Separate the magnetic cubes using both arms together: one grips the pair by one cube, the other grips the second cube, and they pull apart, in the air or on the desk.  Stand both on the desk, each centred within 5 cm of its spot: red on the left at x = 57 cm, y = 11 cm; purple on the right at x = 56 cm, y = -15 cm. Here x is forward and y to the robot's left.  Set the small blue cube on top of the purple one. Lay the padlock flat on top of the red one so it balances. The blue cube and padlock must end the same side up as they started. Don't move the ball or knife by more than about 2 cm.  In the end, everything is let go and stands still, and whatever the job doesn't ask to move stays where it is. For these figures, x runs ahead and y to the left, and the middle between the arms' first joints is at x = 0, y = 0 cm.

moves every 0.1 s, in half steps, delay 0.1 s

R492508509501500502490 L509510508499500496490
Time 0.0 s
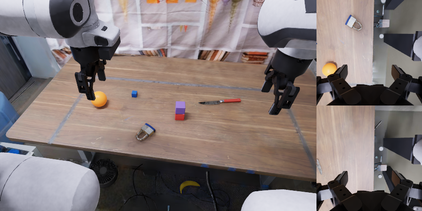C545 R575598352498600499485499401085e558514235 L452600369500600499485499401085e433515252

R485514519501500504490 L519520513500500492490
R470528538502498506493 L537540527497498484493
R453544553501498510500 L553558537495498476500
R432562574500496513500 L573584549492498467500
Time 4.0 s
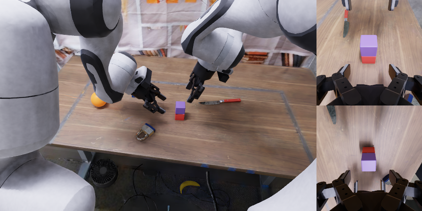C545 R530640407466594502493499400075e559516309 L507656409576564495493499400075e456524338

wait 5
R496510501 L508506500
R494520502 L517514501
R487540504 L532530501
R483558505 L544544502
R480566504 L548554500
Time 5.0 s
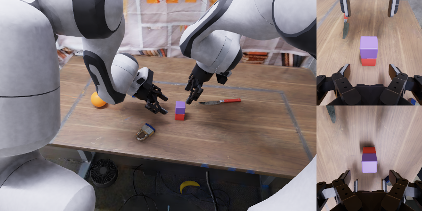C545 R529644408466594502493500400075e558517311 L510658409578563494493499400075e457525339

R481564506 L544556502
R483552507 L537550504502500506500
R490534507 L524536505502500506500
R492524507 L519528507504500507500
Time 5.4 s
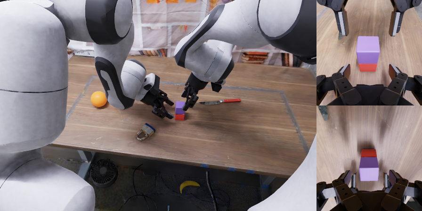C545 R526653408466594502493499400075e557520316 L516664408578562494493498400075e460530343

R492518507 L514524506504500507500
R493516504 L514522506504500507500
R492516502 L514522504502500506500
R492514502 L511520503502500506500
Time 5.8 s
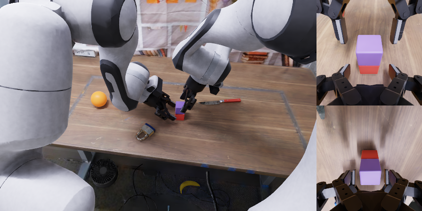C545 R525656408466594502493499400075e556522319 L519667408578562494493499400075e462532344

R492514502 L511522503502500506500
R493514504 L511522503502500508500
R495514504 L509520503502498508500
R497510503 L507516502502498508500
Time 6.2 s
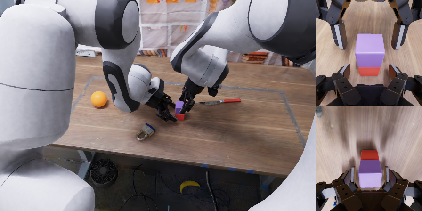C545 R524658408466594502493499400075e556523320 L521669408578562493493499400075e463533345

R499504502 L504512501504500505500
L501508502504500505500
L499506502502500506500
L499506502502500506500
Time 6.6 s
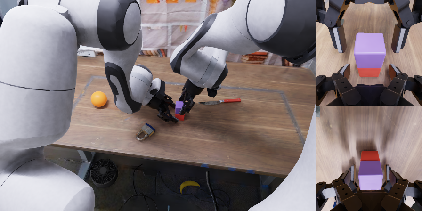C545 R524660409466594502493499400075e556524321 L521670408578562494493499400075e463534346

L499506502502500506500
L499506502502500506500
L499506502502500506500
L499506502502500506500
L498506501502500506500
L500504500
hold
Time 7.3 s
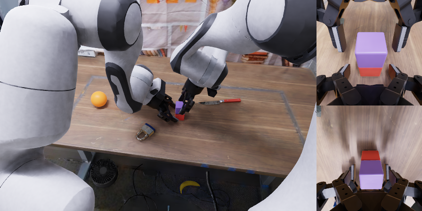C545 R523659409466594502493499400075e556524321 L521671408577563494493500400075e464534346

hold
hold
L496502501
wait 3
R500500500500502500460 L498500499499498502460
R500500500500502500460 L498500499499498502460
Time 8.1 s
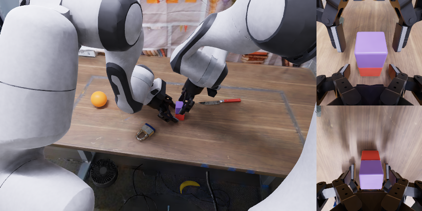C545 R523659409466594502493499400073e556524321 L521671409577564494493500400073e464534346

R500500500500500500460 L499498498498498501460
R499500498500500500460 L499498498498498501460
R499500498500500500460 L499496498498498501460
R499498498500500500460 L499496498498498501460
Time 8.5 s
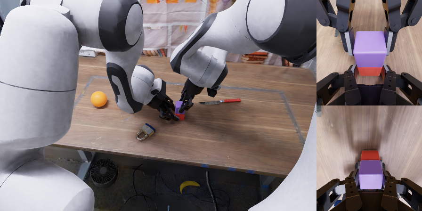C545 R523659409466594502493500400041e556524321 L521671409576564495493500400042e464534346

R501500498500500500461 L501496496498500501461
R501500498500500500461 L501496496498500501461
R501488498500500500461 L500496494498500501461
R501476498 L501496496
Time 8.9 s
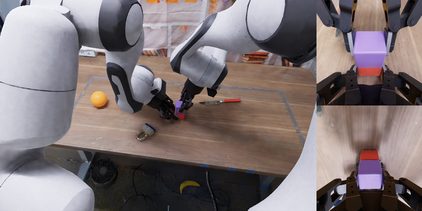C545 R523659409466594502493500400039e556524321 L521671409576564495493501400039e464534346

R501452498 L500496494
R501428498 L500496494
R510414497 L500486494
R517406495498502499490 L501476489
R541430490495506497490 L493458496
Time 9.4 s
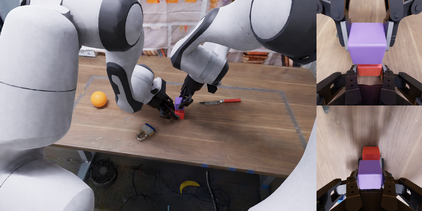C545 R523653411465593504494502400039e556522318 L521671410576564495493501400039e464534345

R563460488493508496490 L484440501
R585494485493512496490 L465440508
R601514483491512497490 L450446515
R588518480491510497490 L452460506
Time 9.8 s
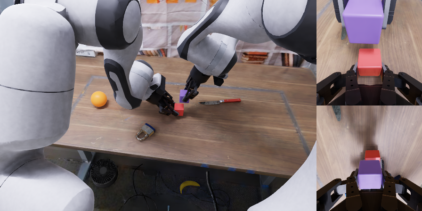C545 R529647413464593507489503401039e558519315 L519666412576565496493502400039e463532344

R587520485493508498490 L442472509494500495490
R586522487493508498490 L435480513494502495490
R589526490493508498490 L430482518494502495490
R592536494494510500490 L423482529494502495490
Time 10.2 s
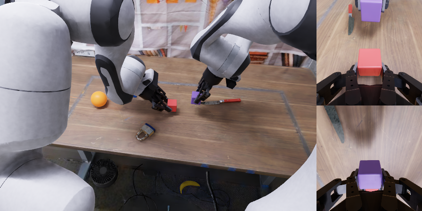C545 R542649413466594508483502401039e561519315 L511664416575566497494502400039e460531344

R593542496496510499490 L421484536494502495490
R572538496496508501490 L438488529494502495490
R554548499496506501490 L449498525494502495490
R540554503 L459506518493502496490
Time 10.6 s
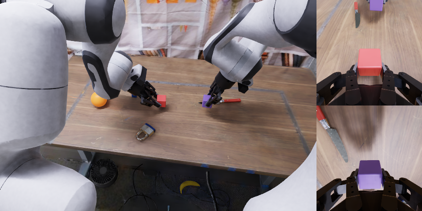C545 R554654412467594508478500402039e565521318 L499662422576565497494502400039e456531346

R531556506 L469510513493504498490
R523554506 L478518509493504498490
R515548508 L485522505495502497490
R511540507 L490522501494502495490
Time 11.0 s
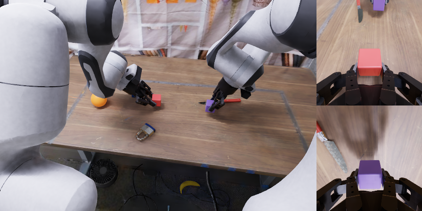C545 R558661412467594507477500403039e566524322 L495665425575566497494502400039e454534349

R507534508 L492520500494502495490
R506528507 L494514502496504495490
R504526507 L496512501498504494490
R504524507 L498510499498504494490
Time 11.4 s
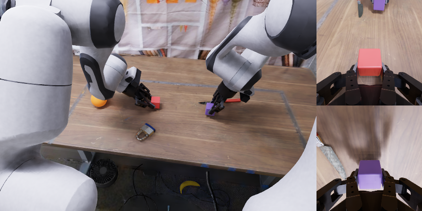C545 R559666412467594507477499403039e566526325 L494669425575566496494500400039e455536351

R504524507 L498512499498504494490
R504520505 L499508498498502494490
R506514505 L499502498498502494490
R506510505 L499498498500502494490
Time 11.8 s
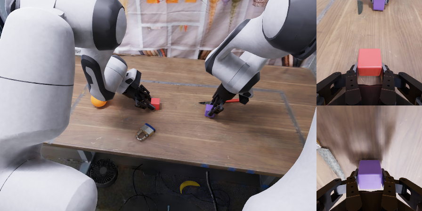C545 R559669412467594507477499403039e566528326 L493671425575566495494500400039e455538352

R504506505 L499498498500502494490
R504504505 L499498498500502494490
R504504505 L499498498500502494490
R504504505 L499496498500502494490
R506504505 L499496498498502494490
R505504503 L499496498498502494490
